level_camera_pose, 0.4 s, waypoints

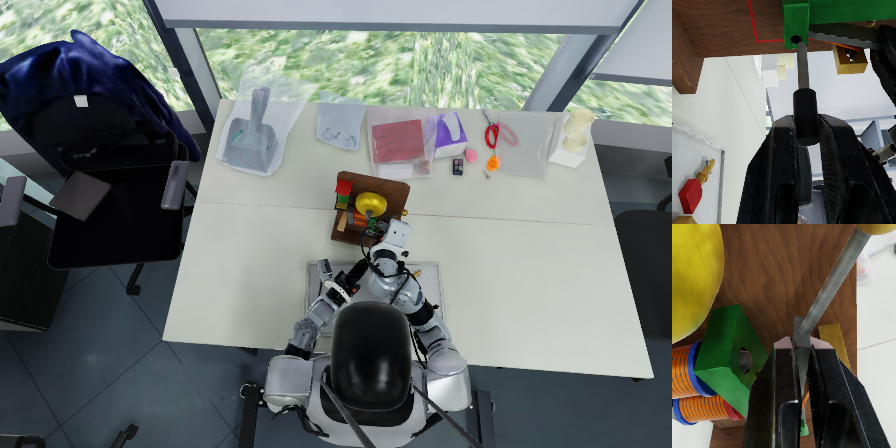R 119 860 398, 13 30 94, 94 26 -22, 6. L 72 927 318, 65 -1 76, 5 -100 -5, 12. Camera 1038, -1 91 41, 100 1 0
R530715349513530594594526478006 L518732330565499576505400495012

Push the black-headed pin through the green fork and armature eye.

R530715349513530594594526478000 L520732332570497572499400498000
